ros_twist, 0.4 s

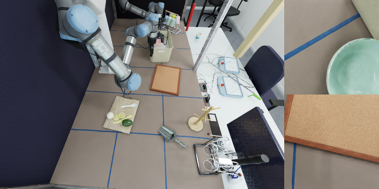R 453 -147 315, 0 -1 -100, 5 -100 1, 74. L 518 593 122, -13 -23 -97, -49 -83 26, 35. Camera 425 -1094 1037, -3 56 -83, 100 6 0

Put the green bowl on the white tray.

right_twist: {linear: {x: 0.000, y: 0.000, z: 0.000}, angular: {x: 0.00, y: 0.00, z: 0.00}}
right_gripper: {position: 0.074}
left_twist: {linear: {x: 0.027, y: -0.002, z: -0.030}, angular: {x: 0.00, y: 0.00, z: 0.00}}
left_gripper: {position: 0.035}
